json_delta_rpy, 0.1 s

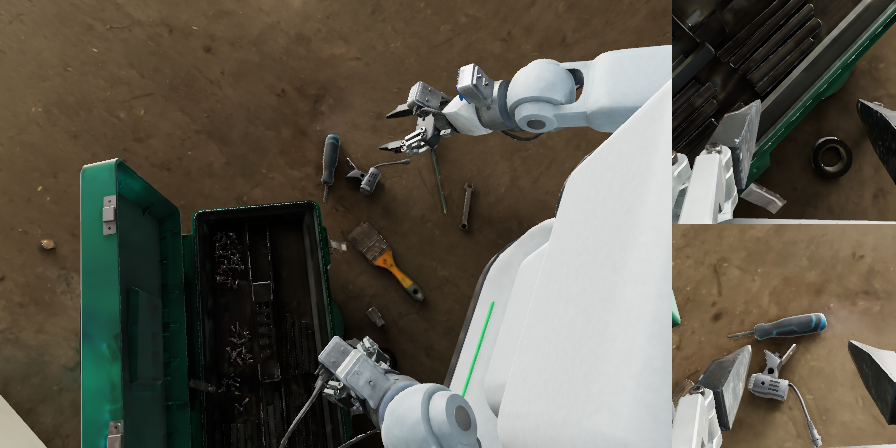R 303 -321 179, 71 11 -70, 14 -99 -2, 66. L 237 92 193, 43 -16 -89, -29 -96 3, 60. Camera 218 146 1100, 11 -28 -95, -93 -37 0

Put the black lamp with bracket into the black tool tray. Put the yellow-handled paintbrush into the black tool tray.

{"right": {"position": {"x": 0.3, "y": 2.7, "z": -6.1}, "rotation": {"roll": 0.0, "pitch": 0.7, "yaw": -0.8}, "grip": 0.55}, "left": {"position": {"x": -3.6, "y": -14.2, "z": -5.7}, "rotation": {"roll": 0.1, "pitch": 2.3, "yaw": -0.8}, "grip": 0.49}}
